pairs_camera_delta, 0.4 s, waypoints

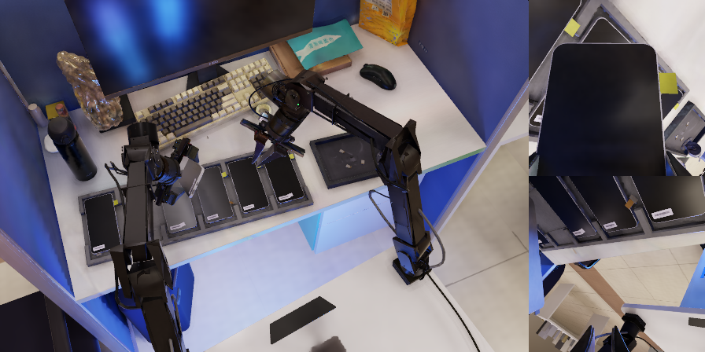R -18 -35 1203, -52 71 48, 85 45 27, 12. L -183 0 1239, 38 11 92, 43 -90 -7, 76. Camera 1209, -1 -52 -86

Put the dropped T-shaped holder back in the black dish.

R: position x=-34 y=+33 z=+36 rotation rx=+16.4 ry=+0.5 rz=-21.2 grip=+10 | L: position x=-59 y=+25 z=+14 rotation rx=+8.8 ry=-15.3 rz=+19.6 grip=-14
